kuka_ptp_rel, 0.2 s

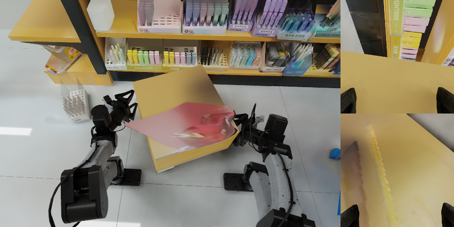R joints -13 36 18 -27 -57 63, 203 -180 140, 57 72 -39, -41 -16 -90, 79. L joints 10 53 8 35 37 -91, 296 225 168, 88 -45 -13, 17 4 99, 77. Camera -166 40 857, 50 3 -87, 5 -100 0

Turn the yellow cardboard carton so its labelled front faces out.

R: PTP_REL {A1 2.53, A2 -1.75, A3 0.10, A4 0.80, A5 3.10, A6 4.03}
L: PTP_REL {A1 0.38, A2 2.35, A3 0.40, A4 1.26, A5 0.88, A6 0.14}
L: GRIP(76.3)
